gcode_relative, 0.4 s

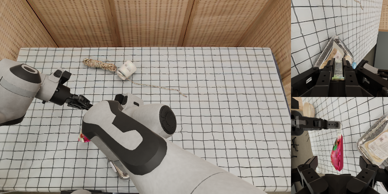R 300 172 203, 9 67 -74, -10 -73 -67, 85. L 381 238 141, -15 -76 -64, -6 -64 77, 15. Camera 152 0 874, 37 3 -93, 7 -100 0

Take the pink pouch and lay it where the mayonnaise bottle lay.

T1 G91 G1 X0.0 Y0.0 Z0.0 A0.0 B0.0 C0.0 S84.8
T2 G91 G1 X0.5 Y-0.6 Z0.6 A0.2 B-0.2 C-0.1 S0.0
